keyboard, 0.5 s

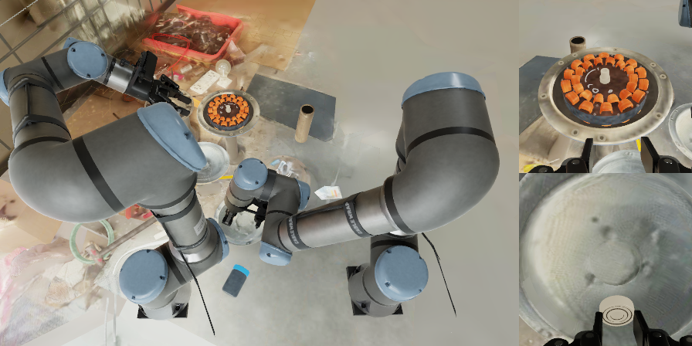R -84 936 416, -24 97 9, -35 0 -94, 30. L -208 692 649, 79 61 2, 2 0 -100, 45. Camera 973, 1 85 52, 100 -1 0

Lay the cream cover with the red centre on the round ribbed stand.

R> d1 r1 z15 L> x1
